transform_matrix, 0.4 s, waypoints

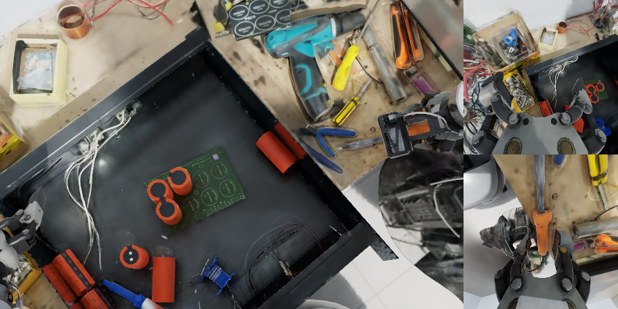R 324 -415 17, 12 18 -98, 97 -24 7, 44. L 463 238 217, 81 -14 -57, -15 -99 3, 121. Camera 228 -3 920, 22 -10 -97, -44 -90 0
right matrix: 0.218 0.969 0.116 0.324 0.954 -0.236 0.183 -0.415 0.204 0.071 -0.976 0.017; gripper: 0.044
left matrix: 0.565 -0.153 0.811 0.463 -0.062 -0.988 -0.143 0.238 0.823 0.031 -0.567 0.217; gripper: 0.121

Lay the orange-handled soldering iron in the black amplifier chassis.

right matrix: 0.221 0.969 0.110 0.325 0.953 -0.238 0.187 -0.414 0.207 0.063 -0.976 0.017; gripper: 0.000
